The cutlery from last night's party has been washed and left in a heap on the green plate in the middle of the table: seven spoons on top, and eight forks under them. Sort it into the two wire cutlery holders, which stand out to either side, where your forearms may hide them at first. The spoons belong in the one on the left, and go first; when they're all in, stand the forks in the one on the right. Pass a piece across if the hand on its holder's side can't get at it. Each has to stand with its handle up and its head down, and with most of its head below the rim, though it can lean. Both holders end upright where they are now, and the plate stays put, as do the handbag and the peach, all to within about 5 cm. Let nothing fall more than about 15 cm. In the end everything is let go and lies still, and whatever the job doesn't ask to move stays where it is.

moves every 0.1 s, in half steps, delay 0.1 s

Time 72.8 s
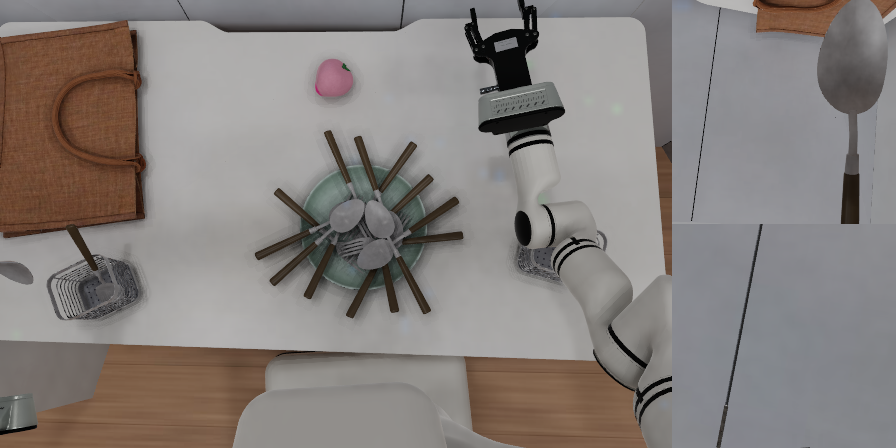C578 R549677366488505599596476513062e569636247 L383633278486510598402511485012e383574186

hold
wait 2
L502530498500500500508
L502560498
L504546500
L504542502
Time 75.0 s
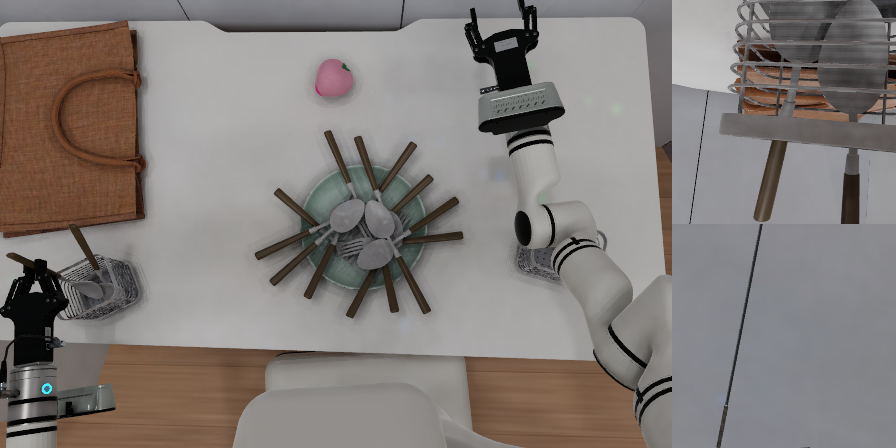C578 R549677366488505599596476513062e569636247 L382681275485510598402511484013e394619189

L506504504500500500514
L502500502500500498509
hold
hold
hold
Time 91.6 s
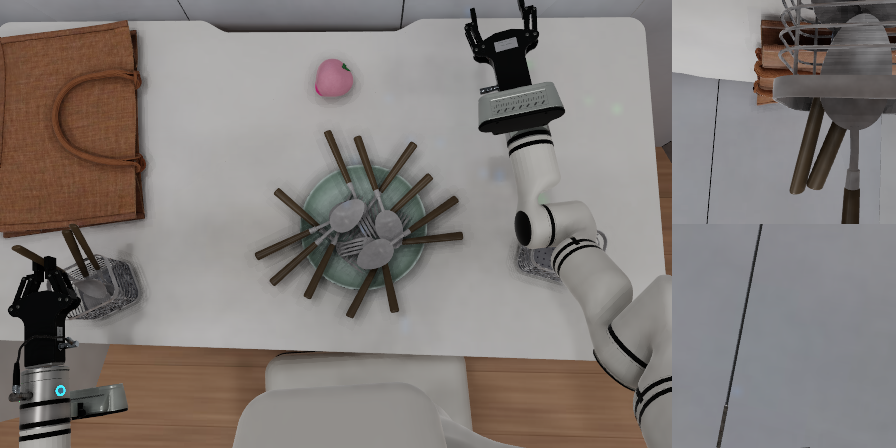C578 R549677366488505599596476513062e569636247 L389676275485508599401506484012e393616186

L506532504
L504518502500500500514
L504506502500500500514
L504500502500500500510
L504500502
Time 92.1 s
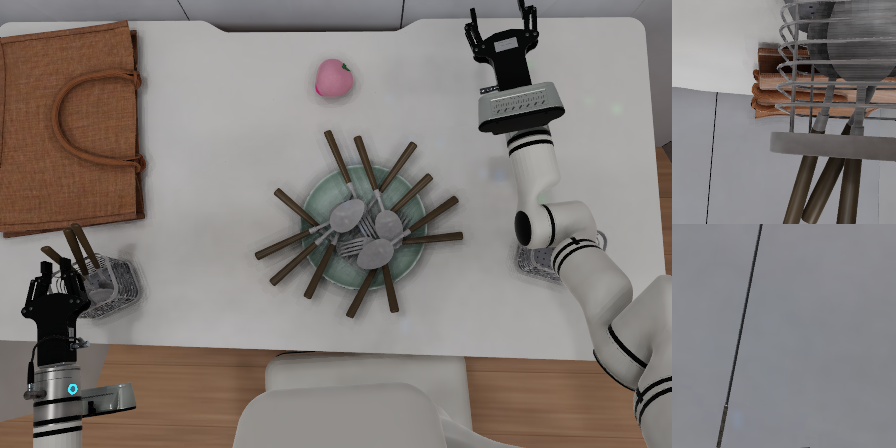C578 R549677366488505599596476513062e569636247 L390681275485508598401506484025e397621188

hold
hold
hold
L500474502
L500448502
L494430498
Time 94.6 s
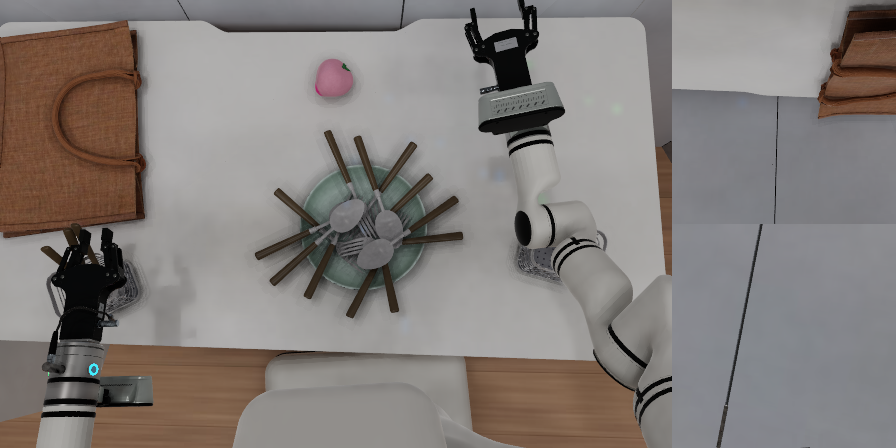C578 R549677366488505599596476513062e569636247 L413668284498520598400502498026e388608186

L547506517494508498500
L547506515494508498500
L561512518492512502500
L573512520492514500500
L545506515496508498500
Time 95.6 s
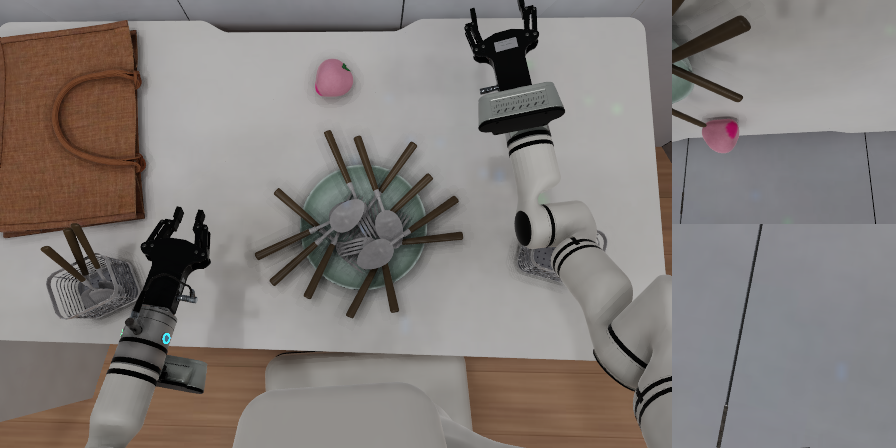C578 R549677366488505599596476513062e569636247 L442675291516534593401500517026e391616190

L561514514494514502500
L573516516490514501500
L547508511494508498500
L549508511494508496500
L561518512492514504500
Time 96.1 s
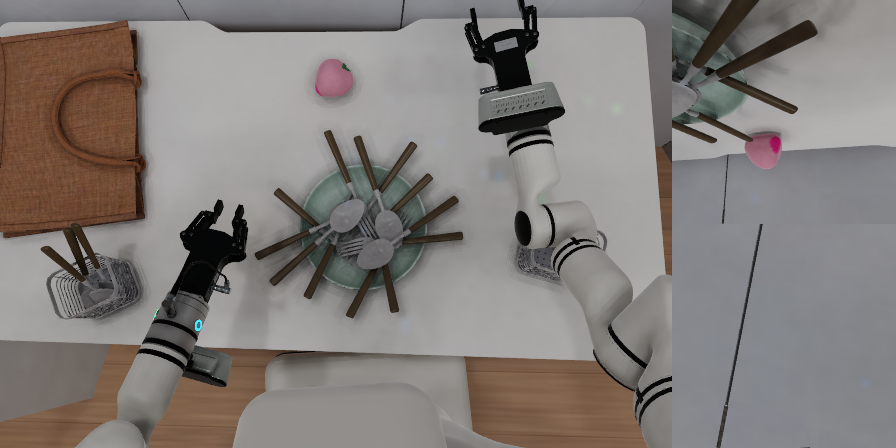C578 R549677366488505599596476513062e569636247 L455679293524541588403500526026e393622196

L575516514490516501500
L549508511494510500500
L550508509494510500500
L562518508492514504500
L576516510490516501500
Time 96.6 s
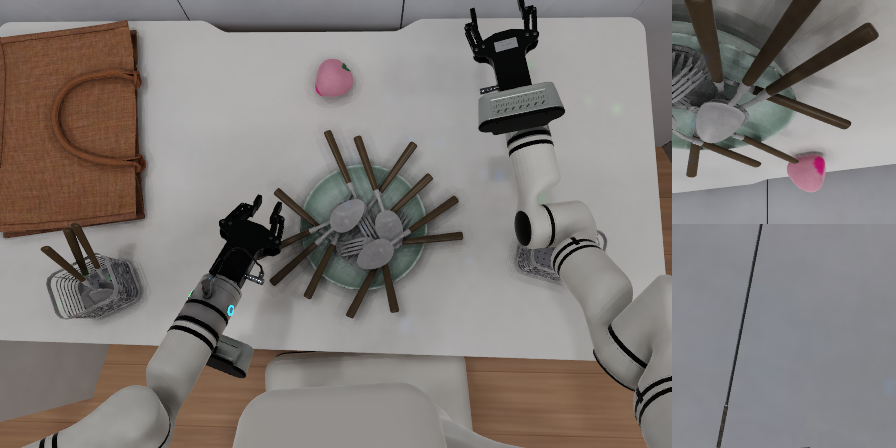C578 R549677366488505599596476513062e569636247 L469683295532548582407499537026e395627208

L550510509494510502500
L548510507494512504500
L562518506490516505500e524512562
L576516508488518505500e534512574
L548508509492510502500
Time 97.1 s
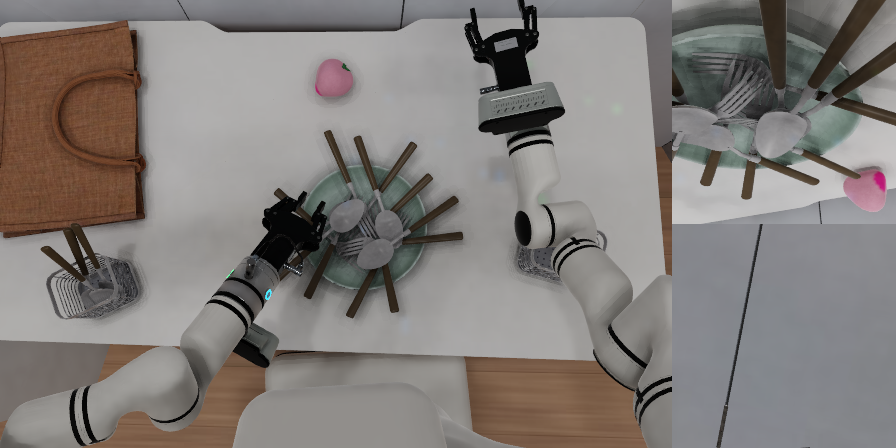C578 R549677366488505599596476513062e569636247 L484688297540557572413499549026e400630224

L548506509494512504500
L562514506489518509500
L576510508487520509500
L574508508487520509500
L576508506487522511500
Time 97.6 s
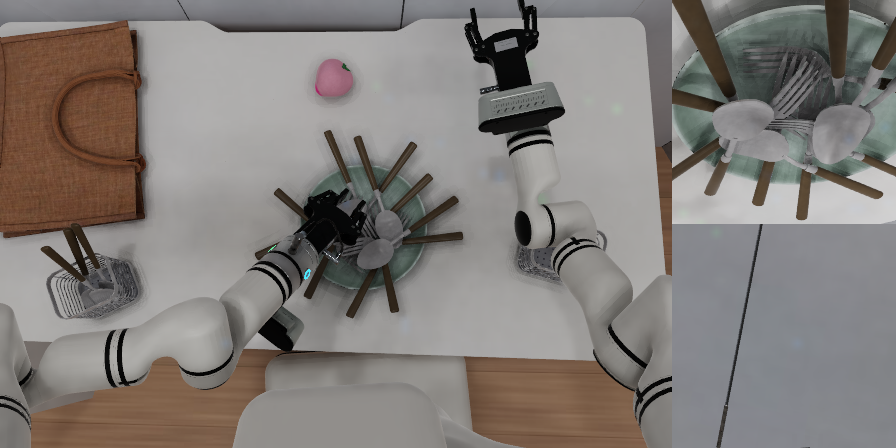C578 R549677366488505599596476513062e569636247 L499692298545566559421499561026e409628243

L566506504489518511500
L566502504487518513500
L572504500485520515500
L562496504489516511500
L556498499489514511500
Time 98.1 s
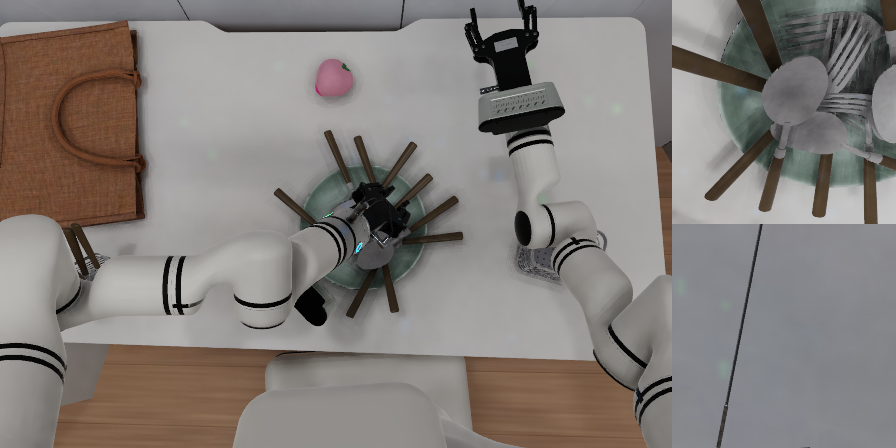C578 R549677366488505599596476513062e569636247 L515694298545579542433499574026e425619262

L552500499487512513500
L552496497489512511500
L540498496491508510500
L532500496494506508500
L526500498494506506500
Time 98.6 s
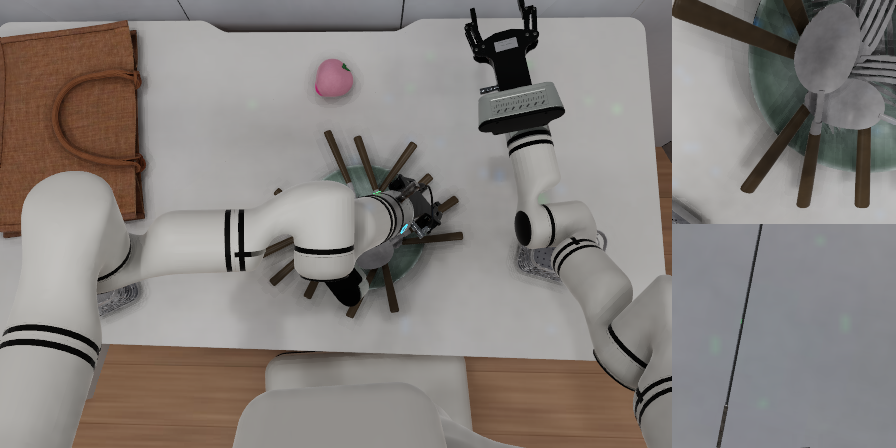C578 R549677366488505599596476513062e569636247 L526695298540587530441499581026e441611270

L522500497496504506500
L520500497496502506500
L518500495496502506500
L516500499498502504500
L518500497498504504500
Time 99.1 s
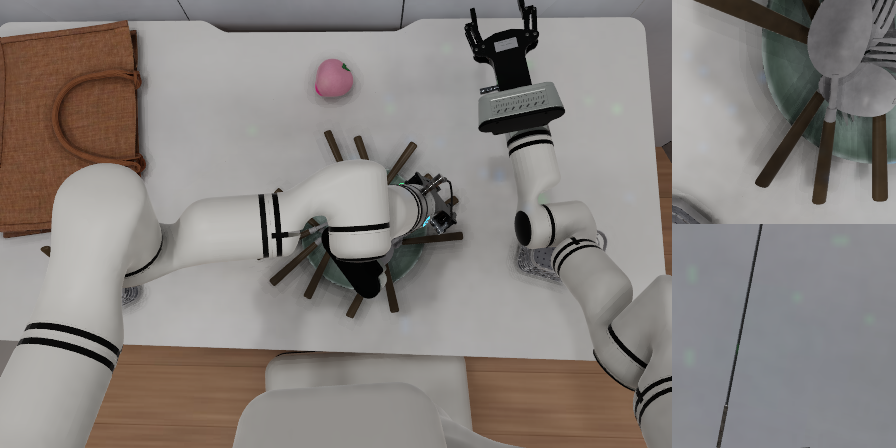C578 R549677366488505599596476513062e569636247 L531695297536590526443500582026e449608271

L514500497496502504500
L510500497
L504500498
hold
hold
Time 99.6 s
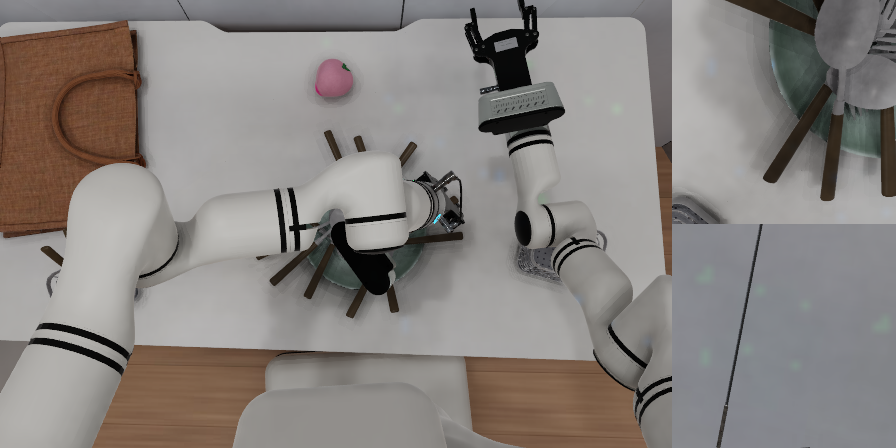C578 R549677366488505599596476513062e569636247 L533695297535591523444500583026e453608270

hold
L502528500500500502500
L504556502498500504500
L504570504496500506500
L504572504496498506500
L506544500
L510530499e527500490
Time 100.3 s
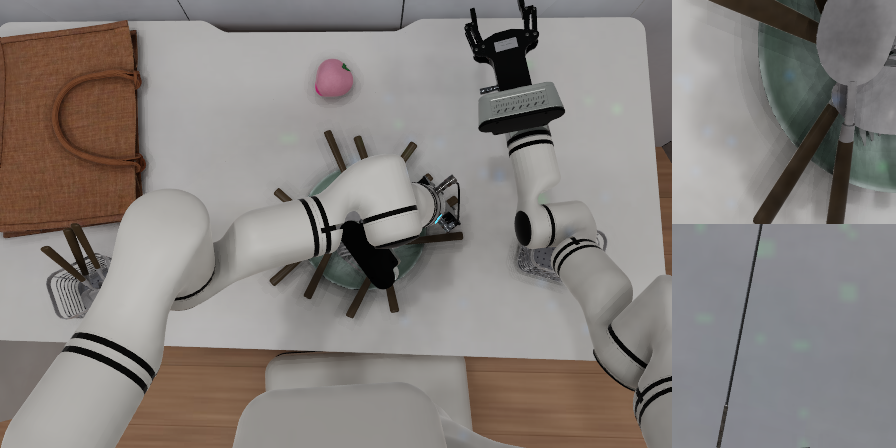C578 R549677366488505599596476513062e569636247 L533709298531593522444499583026e460613265

L512532507e533500486
L512532507
L512528505
L508514500498500500473
L504504498498500500473
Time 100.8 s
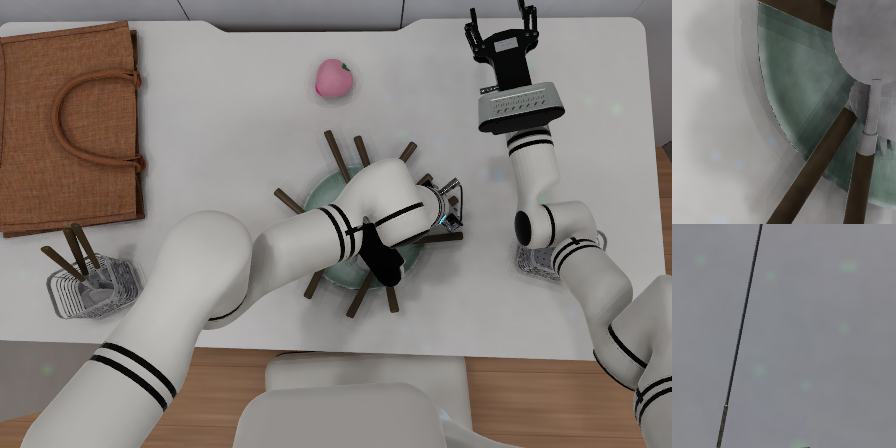C578 R549677366488505599596476513062e569636247 L535716300531593521445499583020e467614261

L502500500500500500486
L502500500500500500487
L502500500500500500487
L500484498
L500466498
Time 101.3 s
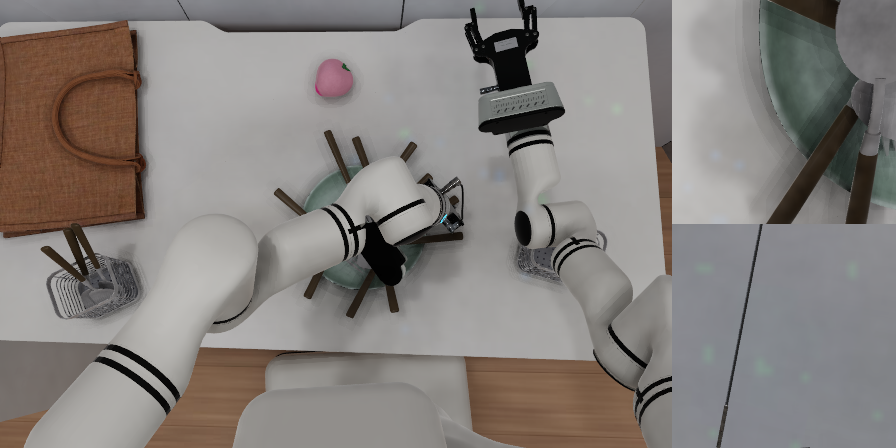C578 R549677366488505599596476513062e569636247 L536716299531593521444500583013e467614262

L496440506
L496422508
L473428518510498501490e455442543
L450442525514496499490e439446543
L430464530518498501490
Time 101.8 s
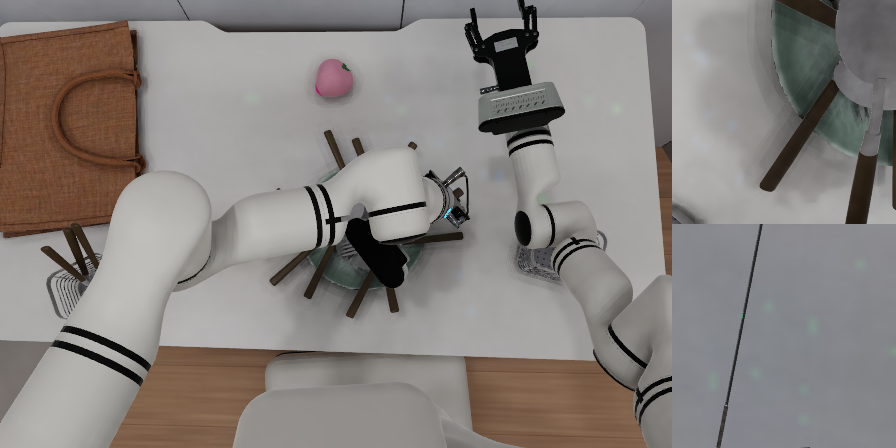C578 R549677366488505599596476513062e569636247 L533700300532592524442499581013e459605269

L436478530516494501490
L443488523514496501490
L465490516510498501490
L469494514508498500490
L473492514506496498490
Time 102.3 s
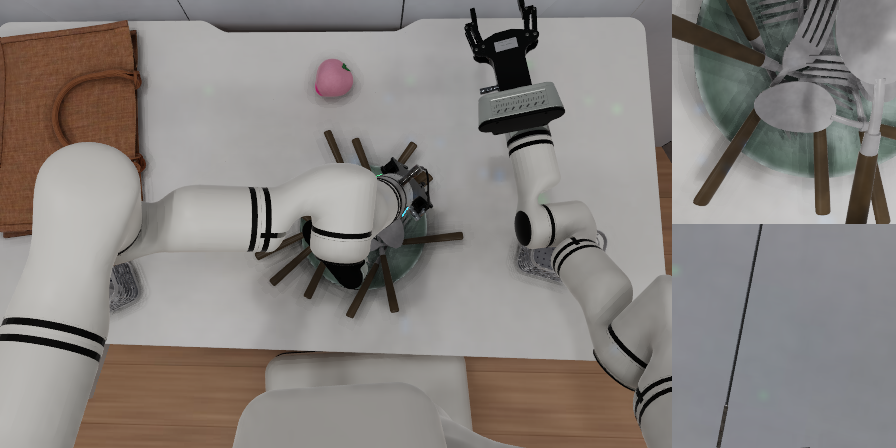C578 R549677366488505599596476513062e569636247 L521695305531588535439490579013e447600274

L469494514506496500490
L477494513506496500490
L481498511
L483498509504498498490e480512497
L483496509e478514497
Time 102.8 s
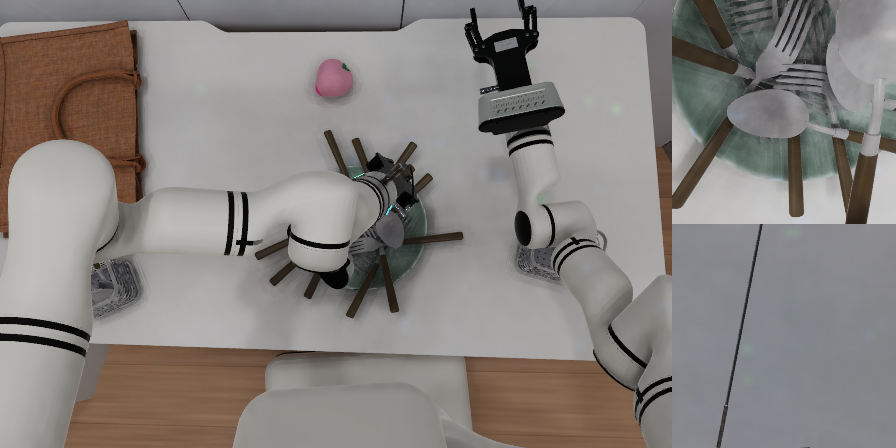C578 R549677366488505599596476513062e569636247 L516694307530586540437487576013e442600274

L484496507504498500490
L483496511
L492498506
L494500504
hold
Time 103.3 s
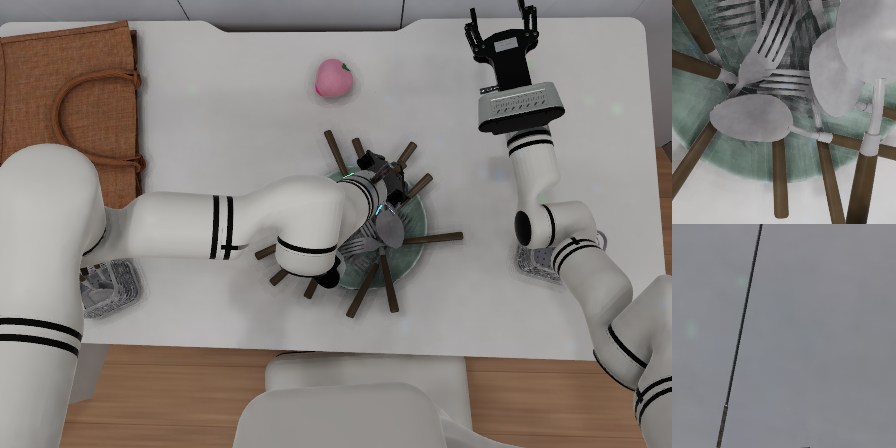C578 R549677366488505599596476513062e569636247 L513693309530586542436486575013e439602274

L498500504
L498500504
L496500504
L498500504
hold
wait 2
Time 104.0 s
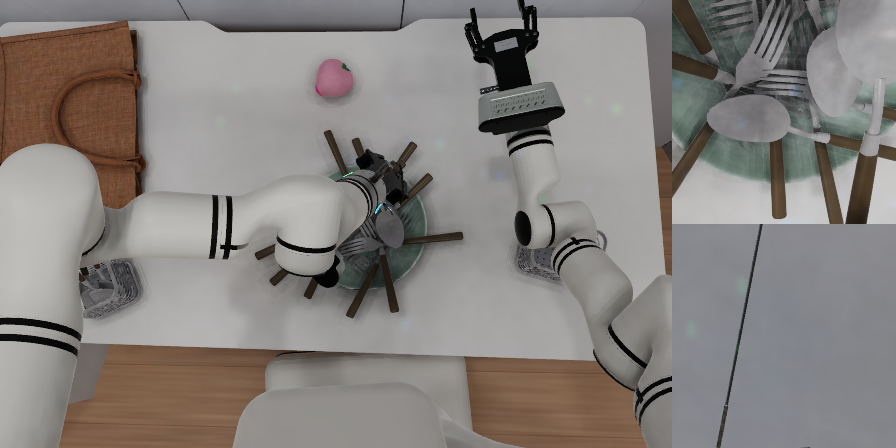C578 R549677366488505599596476513062e569636247 L513693309530585542436485575013e437602273

hold
L472490502508492496508
L446480507516486493500
L429478508520484493500
L429474510521482491500
L440478507516486493500
L440478507516484493500e442542463
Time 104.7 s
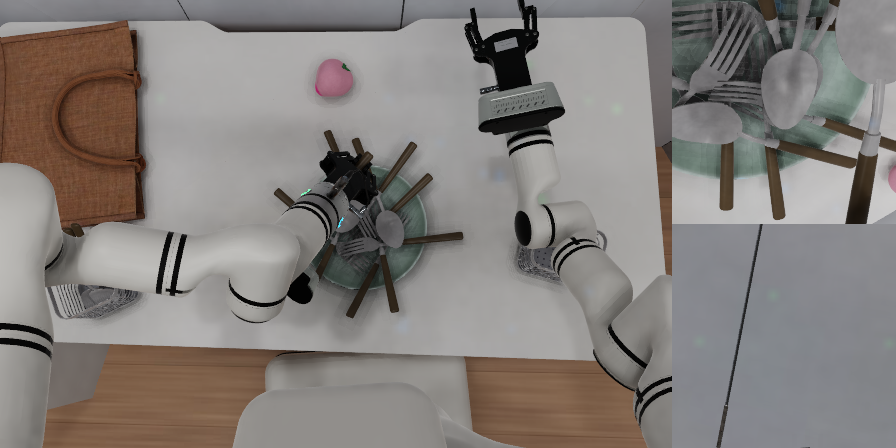C578 R549677366488505599596476513062e569636247 L499687311529576558425480563014e426607270

L438474506519482489500e439550450
L446480503515484489500
L446478503515484491500
L438470504519482489500
L444476503515486489500e453534441
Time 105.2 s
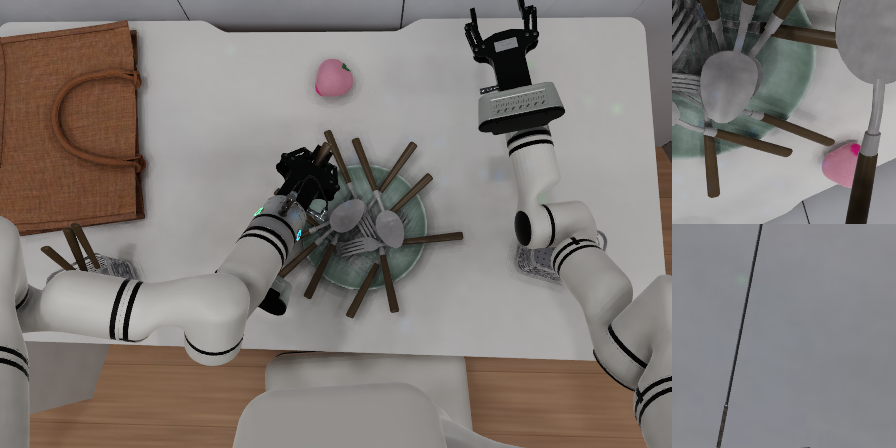C578 R549677366488505599596476513062e569636247 L485680313526562574415478548014e413616260

L444476501515486489500e452536433
L438468500517480487500
L444474499515484491500
L436464496519482487500
L422450493523478483500e454522403
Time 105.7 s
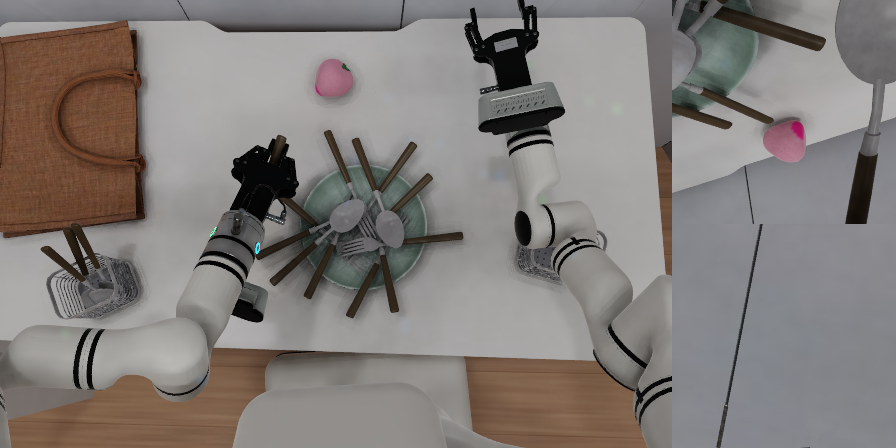C578 R549677366488505599596476513062e569636247 L470673314520548586407482532014e402622244

L410446489525476485500e454518387
L407444487525476485500
L409438483525478487500
L411434479527478488500e475492406
L411434475527478490500e482492403
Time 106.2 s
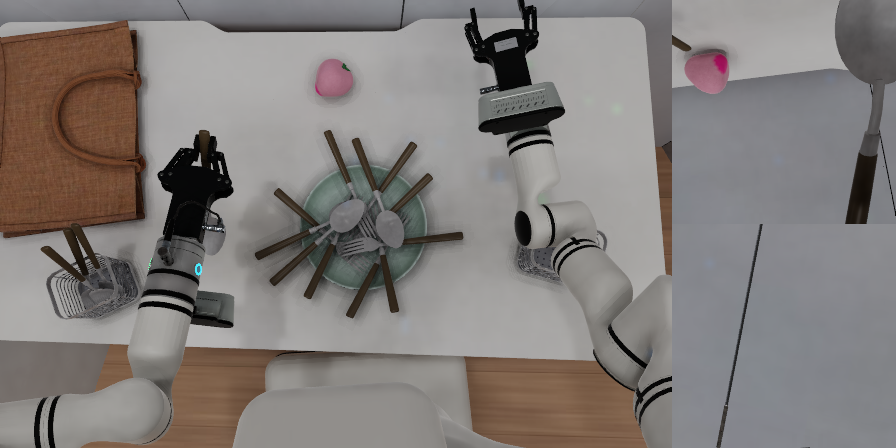C578 R549677366488505599596476513062e569636247 L448657311507524597401491509014e392623222

L412436471525478491500
L412436471524480493500
L412434469524482495500
L410440463522482497500e490468431
L410444459522482497500e494468430
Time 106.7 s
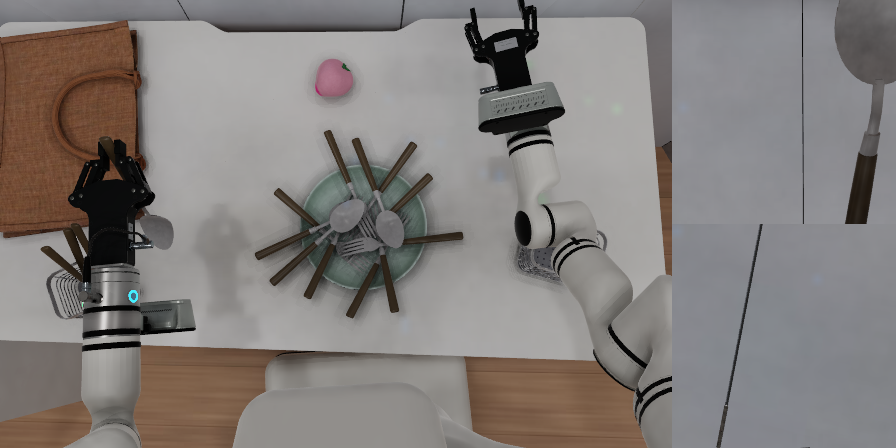C578 R549677366488505599596476513062e569636247 L426639304490501600400500490014e388618205

L420460461516484501500
L432470466512488503500
L438472468512490501500
L461482480506492502500
L461486478506494502500
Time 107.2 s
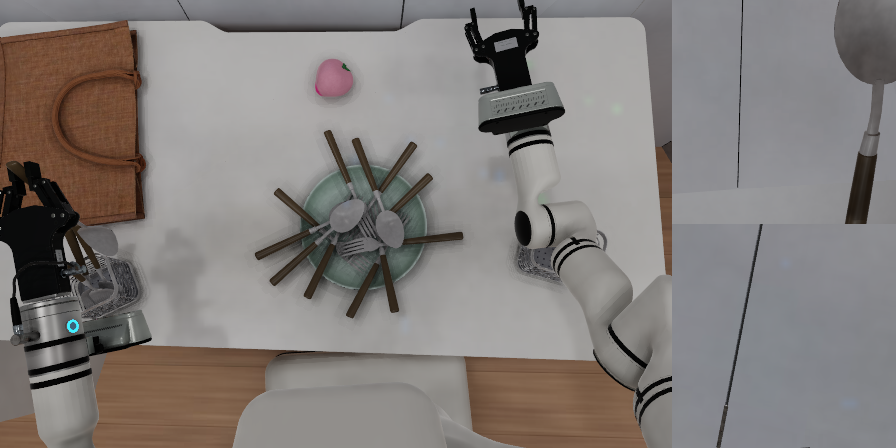C578 R549677366488505599596476513062e569636247 L408630295479488597402503479014e387610194

L446482469508492500500e498474470
L434482462508490502500e500470468
L461490476504494502500
L461494476504494502500
L448492467506492500500
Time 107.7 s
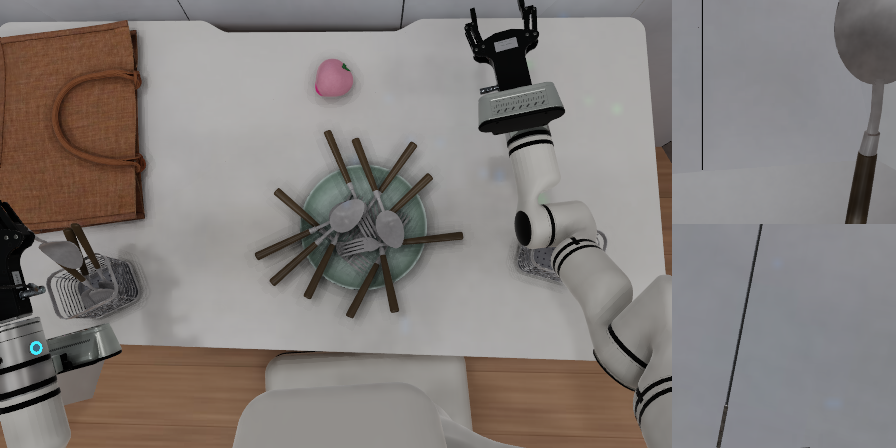C578 R549677366488505599596476513062e569636247 L397627288474483595404504474014e386605188

L436494460506490504500
L463494476504496502500
L469516480502496502500
L461536476504494500500
L469532480
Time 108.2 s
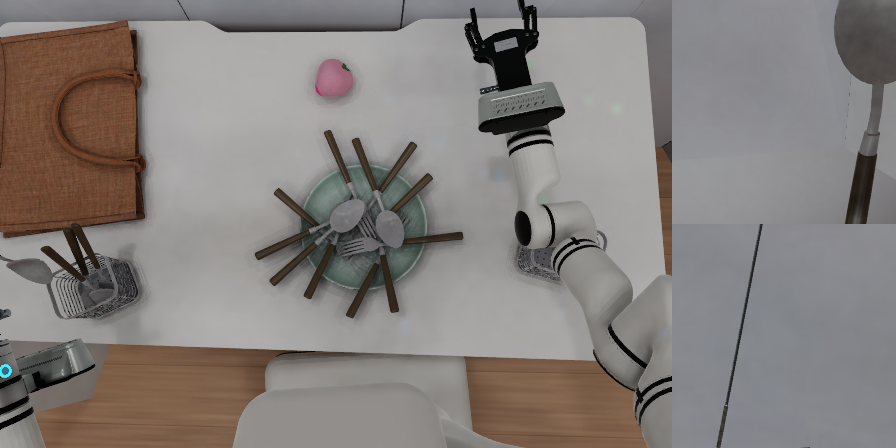C578 R549677366488505599596476513062e569636247 L386629281469479593405505469014e386603186

L488540493
L498558498
L502570502
L502540502
L502538502
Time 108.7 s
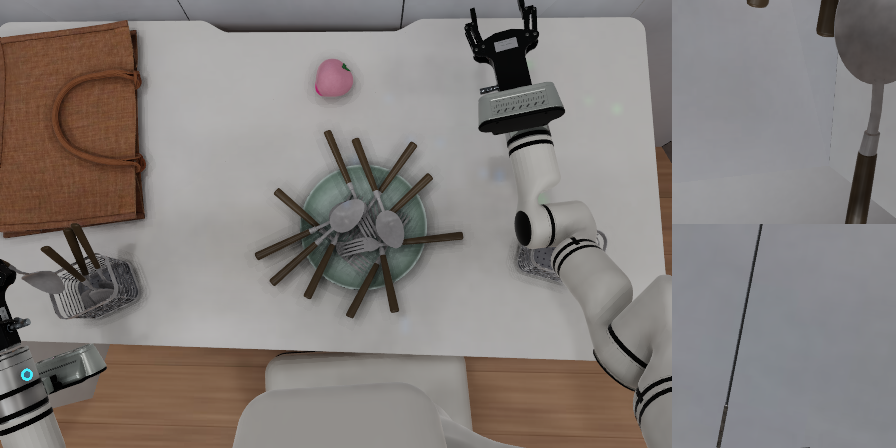C578 R549677366488505599596476513062e569636247 L382643279467479592406505467014e391613187

L502556500
L504570500
L502568498
L500568498
L502540500
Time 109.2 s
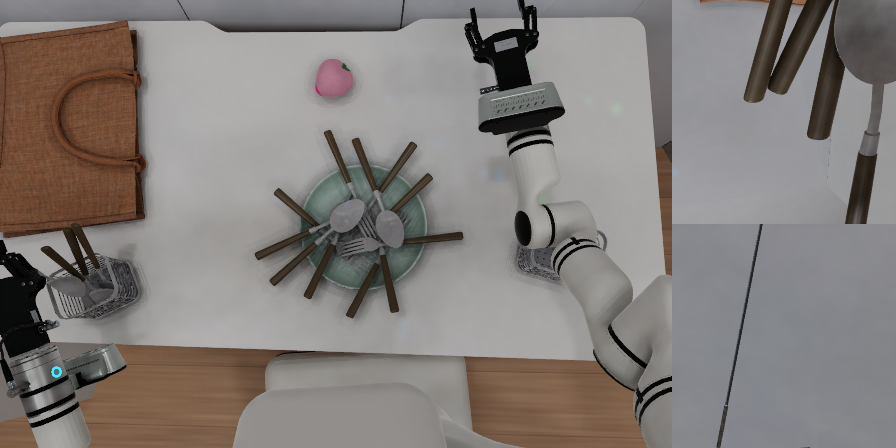C578 R549677366488505599596476513062e569636247 L382659278467479592405505468014e398625191

L504528500
L500536500
L502538502
L502530502
L500516502502500500514
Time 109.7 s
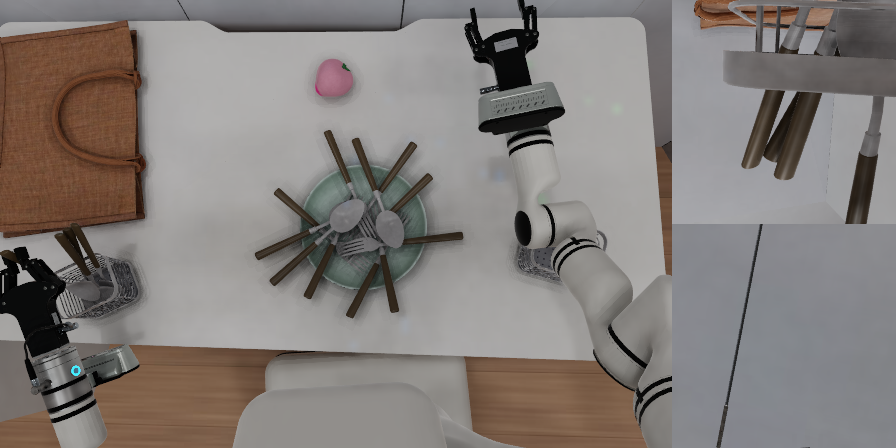C578 R549677366488505599596476513062e569636247 L382669278468479592405505468014e406633195

L500502502500500500513
L500496502502500500508
hold
hold
hold
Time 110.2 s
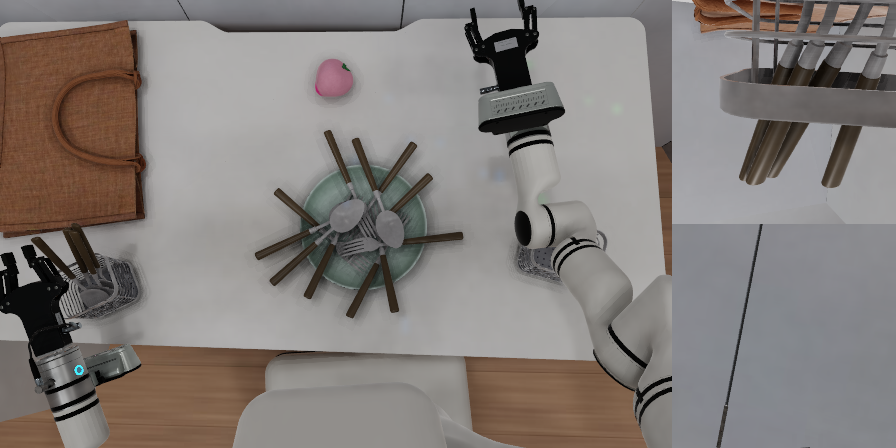C578 R549677366488505599596476513062e569636247 L382670278468479592405504468026e408634196

L502474500
L500448500
L496432496
L498428496
L498458496
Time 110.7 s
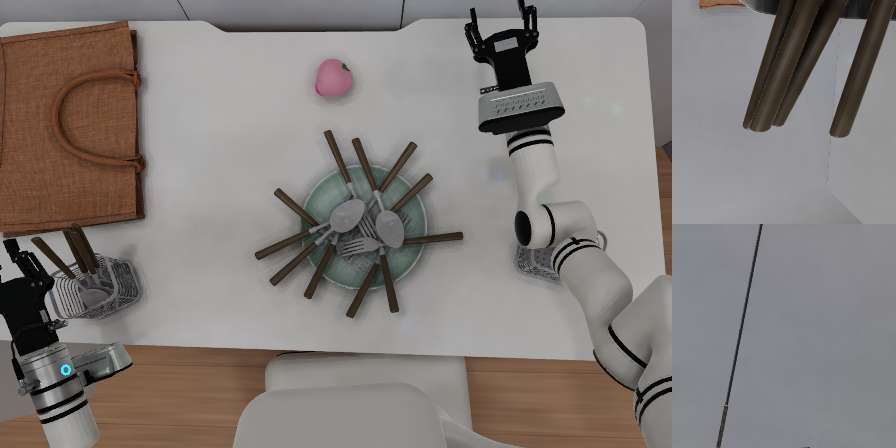C578 R549677366488505599596476513062e569636247 L383659278467478592406505468026e400627192

L498490496
hold
hold
hold
L523510515492502496514
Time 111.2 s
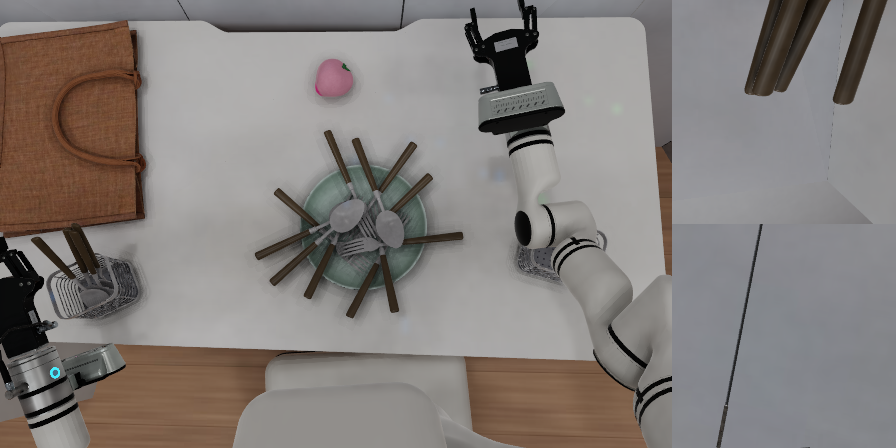C578 R549677366488505599596476513062e569636247 L383655278468478592405505468026e397623190

L548516531486504491514
L543512527491504489508
L541512526490504491500
L550516533486504491500
L560516540485506487500
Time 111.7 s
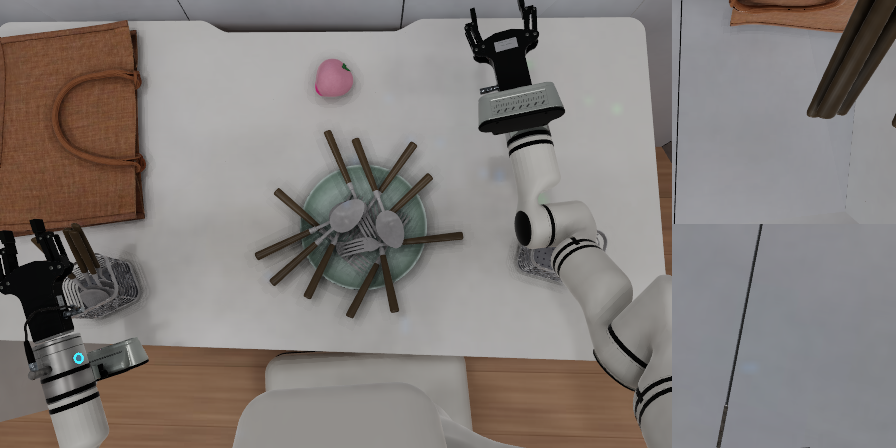C578 R549677366488505599596476513062e569636247 L393659284469489594405507470039e396622190

L535510524490504491500
L537510522492504492500
L548518529486504491500e508508498
L564520538485506487500e510512501
L535512522490502491500
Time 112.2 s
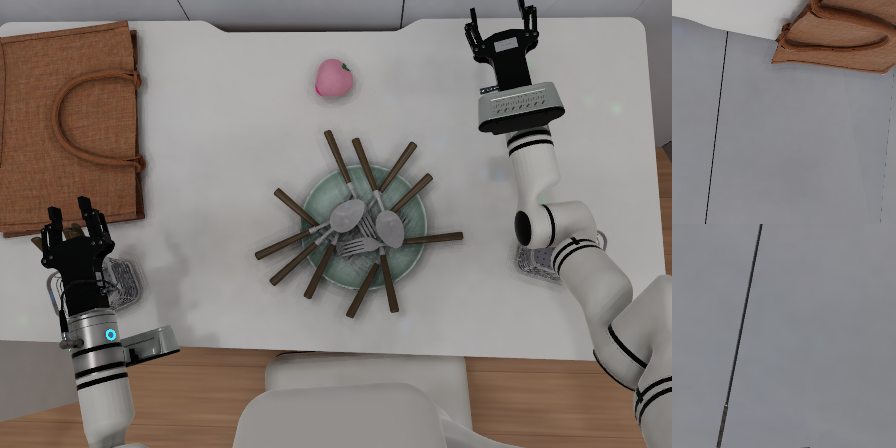C578 R549677366488505599596476513062e569636247 L406662292473503596404511473039e396623192

L537512522490502491500
L550518529486504491500
L564520536487506487500
L537512522492502492500
L539512522491502489500
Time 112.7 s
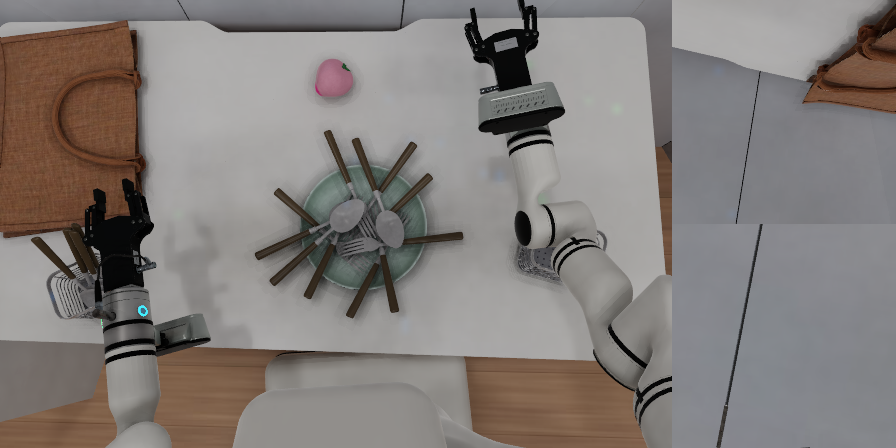C578 R549677366488505599596476513062e569636247 L417667298477516596404515474039e398626194

L552520529484504491500
L566520534485506487500
L539512520492504492500
L541512520490502491500
L553520527484504491500
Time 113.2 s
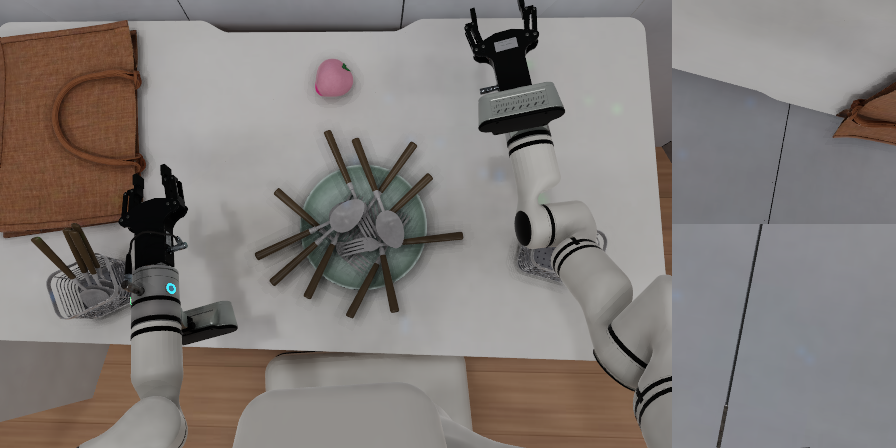C578 R549677366488505599596476513062e569636247 L428672304481528594405517476039e401631199

L568518534485506487500
L541510520490502491500
L543510519488502491500
L553522523482504493500
L568520530483504487500
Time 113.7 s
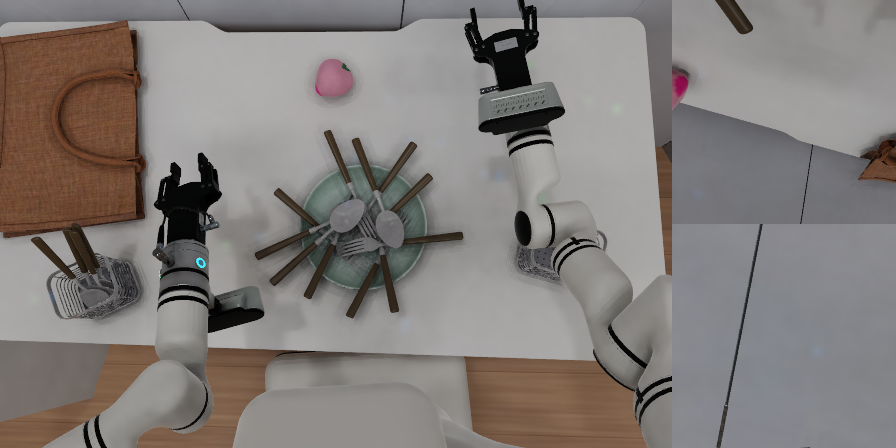C578 R549677366488505599596476513062e569636247 L441677310487542590405520477039e407636208

L541510518490502491500
L543510519488502493500
L553522521480504495500
L571520526479506489500
L569522522477504491500
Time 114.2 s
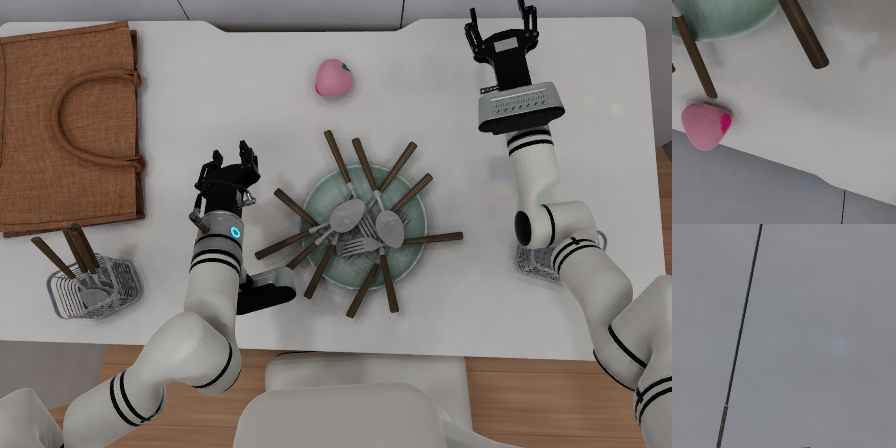C578 R549677366488505599596476513062e569636247 L454682315493556583405523477039e414640221

L571520522475504491500
L565516520477504491500e535486582
L565514518476504493500e533476588
L567516518472504494500
L555510513478504495500
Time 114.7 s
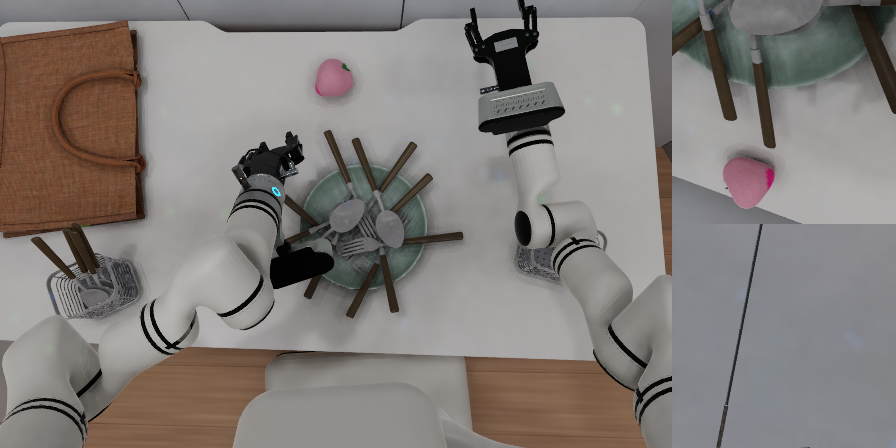C578 R549677366488505599596476513062e569636247 L470687320500574568406523474039e424637240

L560508509476504493500
L562514508468502494500e544452579
L552504509478502495500e528454566
L537500510484502499500
L536506506480500499500
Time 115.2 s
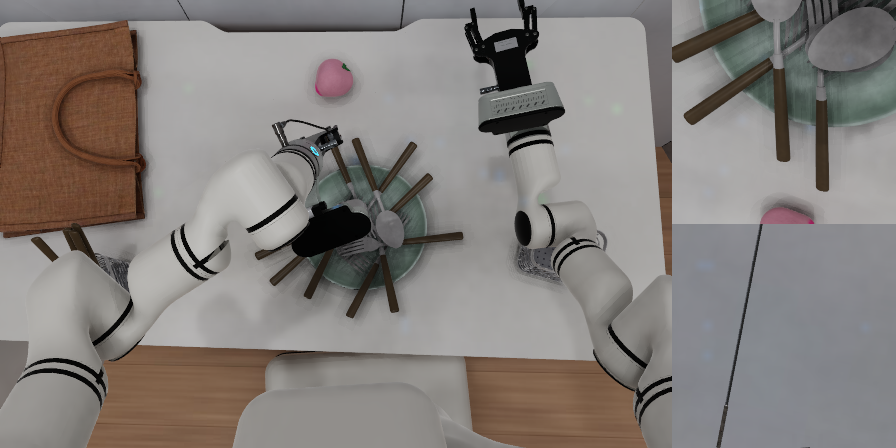C578 R549677366488505599596476513062e569636247 L484690322505587550407522472039e435629256

L542502504480500497500e534456542
L534502502484500497500e524460537
L522500507488500499500
L520500505490500499500
L520498503492500498500
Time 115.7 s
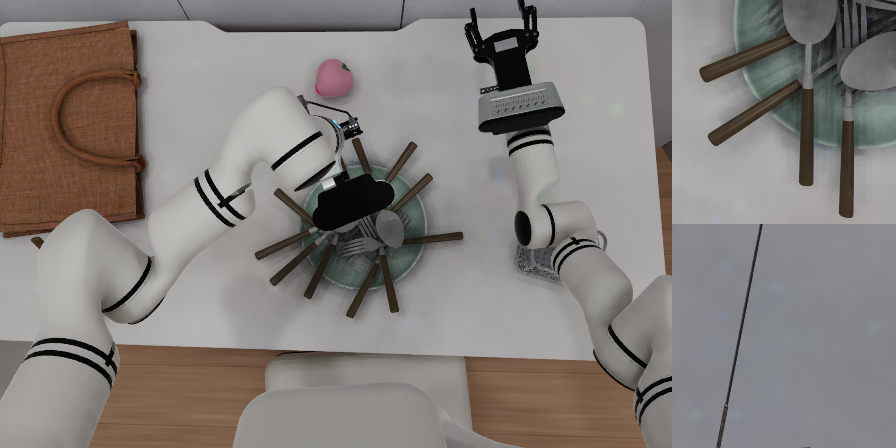C578 R549677366488505599596476513062e569636247 L491692323506593536407518469039e442621264

L520500499492500498500
L518502499492500500500e515472517
L520502499492500500500e517470519
L512498505494500500500
L504498502
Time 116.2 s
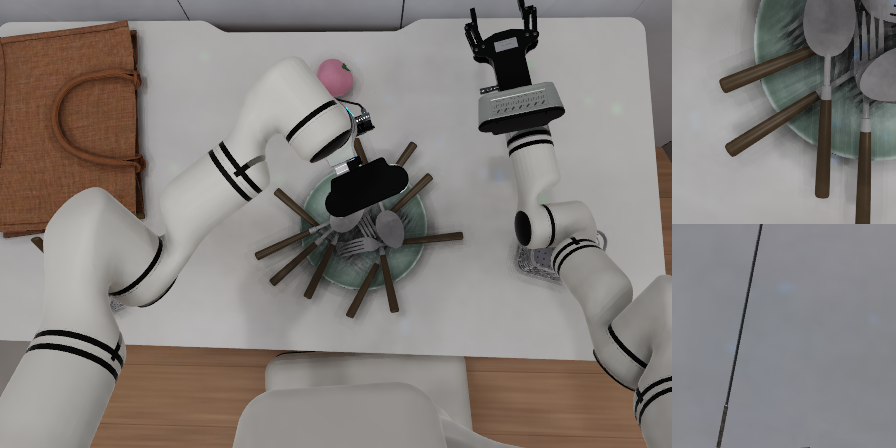C578 R549677366488505599596476513062e569636247 L495692323507595530407517468039e447615267

hold
hold
hold
L508528492500500504500
L517554485501500510500
L525568477501500512500
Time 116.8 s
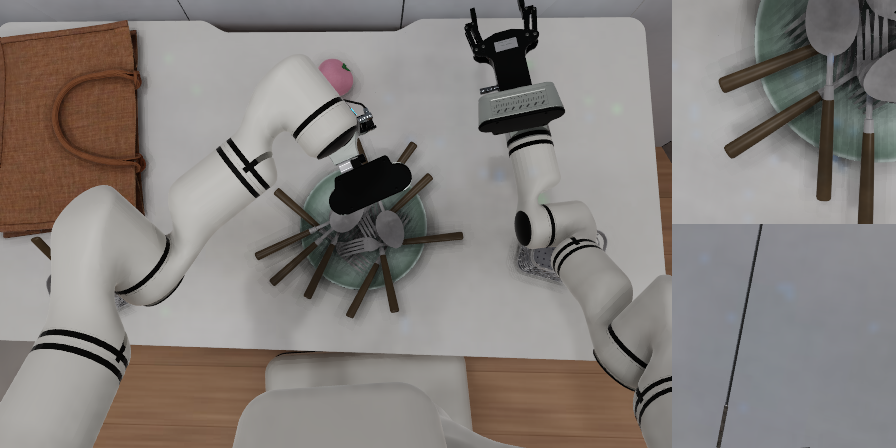C578 R549677366488505599596476513062e569636247 L496696323505595529407515467039e450615267

L525566481501502512500
L517546487502502508500
L510536497
L504540506e534486494
L502538506e538482494
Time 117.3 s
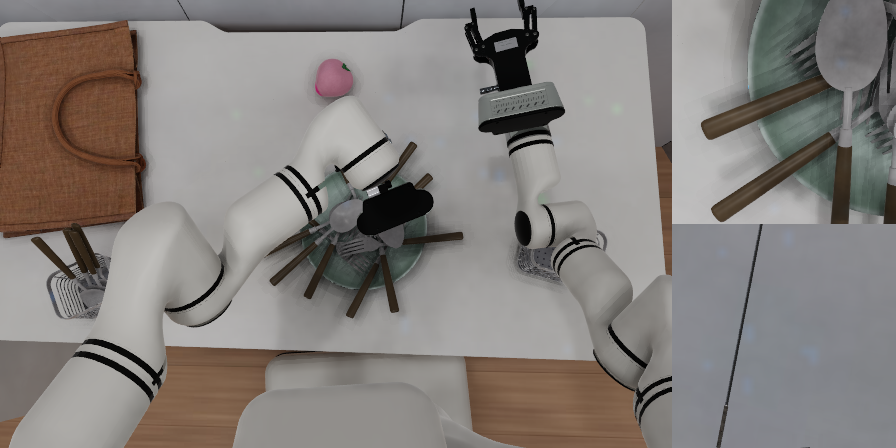C578 R549677366488505599596476513062e569636247 L500709320499595530406509467039e461616263

L504530508
L504516502500500502461e535490490
L506504498500500502461e518494493
L506500498500500500475
L502502498500500500487
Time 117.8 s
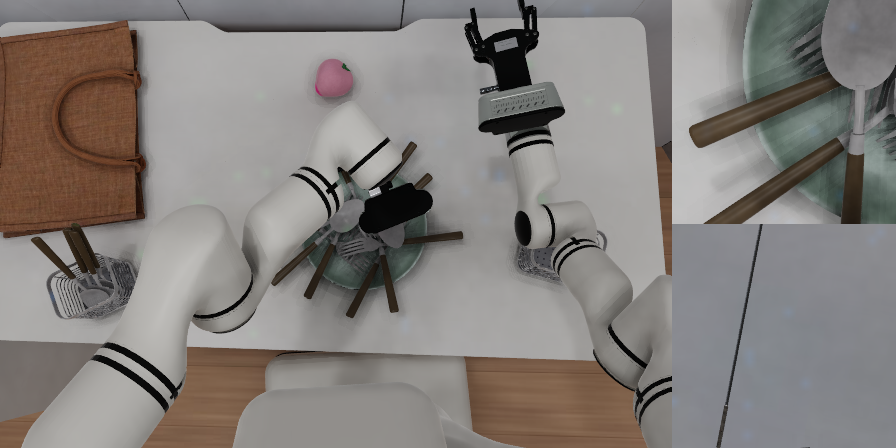C578 R549677366488505599596476513062e569636247 L500714322498595530406508467013e467614262

L500502498500500500487
L500502498500500500487
L500488498
L500476498
L496458504
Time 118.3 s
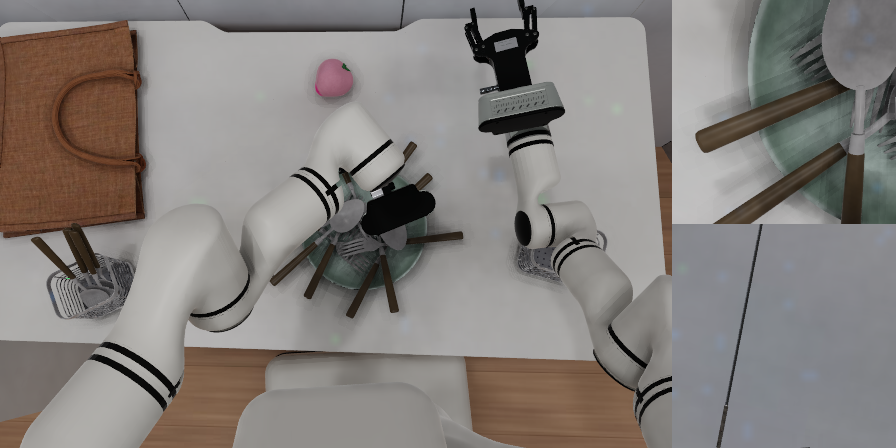C578 R549677366488505599596476513062e569636247 L501713321498595530406509467013e466614262

L494446504
L494438506
L496434506
L498460504e481476519
L500486502e491484512
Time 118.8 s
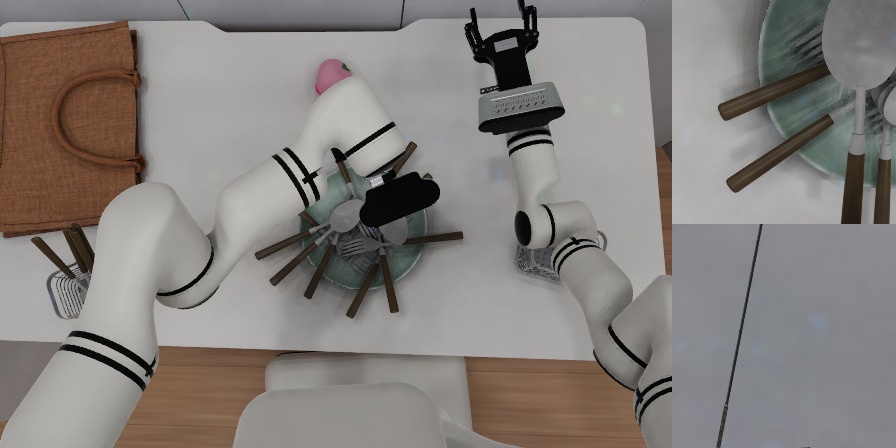C578 R549677366488505599596476513062e569636247 L500699321498595530406508467013e459611267

L500496502
L502496504
L500498504
hold
hold
